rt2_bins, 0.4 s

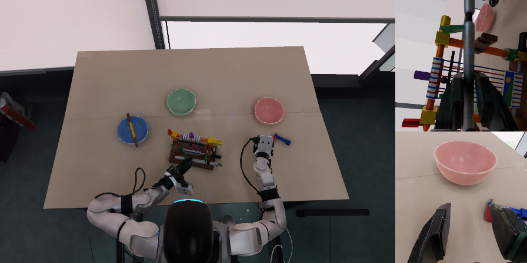R 393 -293 69, 89 -27 -38, -25 -96 9, 42. L 271 12 162, 70 -71 -8, -22 -11 -97, 12. Camera -1 -8 1077, 39 -1 -92, -1 -100 0

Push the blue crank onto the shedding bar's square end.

0 123 115 116 140 137 103 125 145 129 128 142 105 134 255
